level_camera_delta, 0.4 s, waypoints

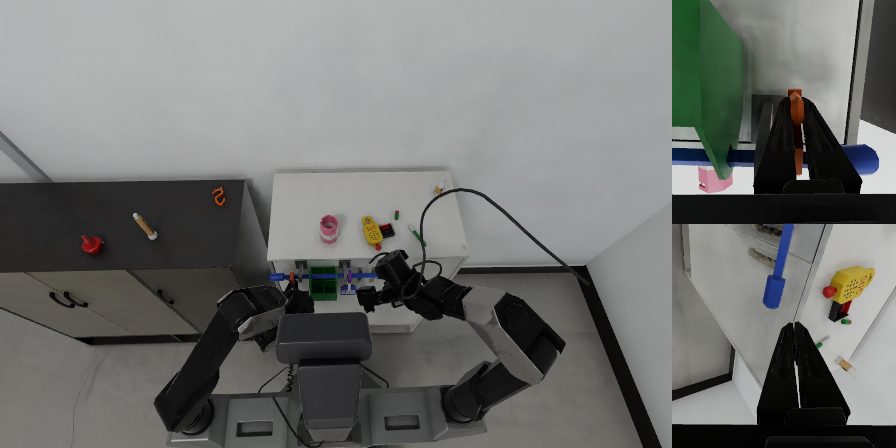R 140 879 368, -16 81 57, -26 -59 77, 4. L -118 1013 405, 0 51 86, -100 5 -2, 9. Camera 958, 1 86 52, 100 -1 0

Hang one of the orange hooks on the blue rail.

R500500500500500500499 L500499501500500500521
